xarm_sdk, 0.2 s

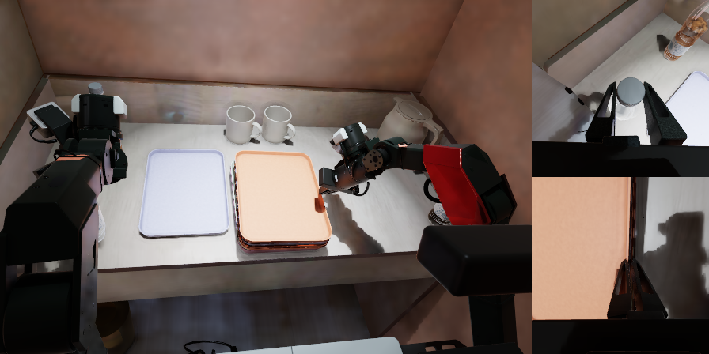R 438 -117 90, 37 26 -89, -1 -96 -28, 2. L 355 438 245, 55 60 -59, 73 -68 -1, 30. Camera -123 189 719, 68 -18 -71, -11 -98 14
right.set_servo_cartesian([438.0, -117.0, 90.3, -162.3, -20.7, -7.0])
right.set_gripper_position(16)
left.set_servo_cartesian([355.5, 437.6, 245.4, -178.8, -54.1, 46.0])
left.set_gripper_position(256)

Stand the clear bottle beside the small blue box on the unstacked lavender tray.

right.set_servo_cartesian([437.9, -117.0, 90.3, -162.3, -20.7, -7.0])
right.set_gripper_position(0)
left.set_servo_cartesian([361.8, 429.5, 245.5, -178.6, -54.2, 43.7])
left.set_gripper_position(166)
